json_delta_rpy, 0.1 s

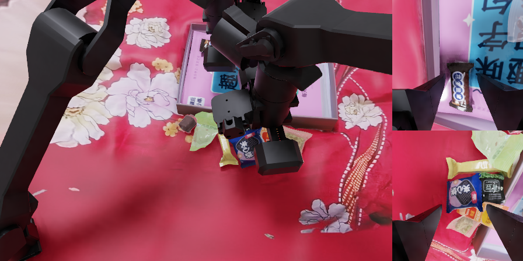R 225 -62 54, -1 -4 -100, 97 25 -2, 70. L 465 23 18, 25 -15 -96, -97 -5 -24, 50. Camera -50 10 549, 48 7 -87, 15 -99 0

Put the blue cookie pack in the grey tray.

{"right": {"position": {"x": -0.2, "y": -0.5, "z": -5.6}, "grip": 0.82}, "left": {"position": {"x": 0.0, "y": -0.4, "z": 5.2}, "grip": 0.58}}
